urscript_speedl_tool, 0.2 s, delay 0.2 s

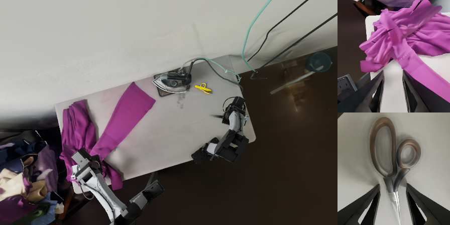R 383 1220 98, 17 98 -5, -29 0 -96, 55. L -394 1041 -171, -31 95 -10, -28 1 96, 40. Camera 1236, 0 99 11, 100 0 0

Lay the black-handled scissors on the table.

speedl(in_tool([0.002, -0.001, -0.003, 0.00, 0.00, 0.01]), a=5) # right
rq_move(160) # right
speedl(in_tool([0.000, 0.000, 0.000, 0.00, 0.00, 0.00]), a=5) # left
rq_move(151) # left
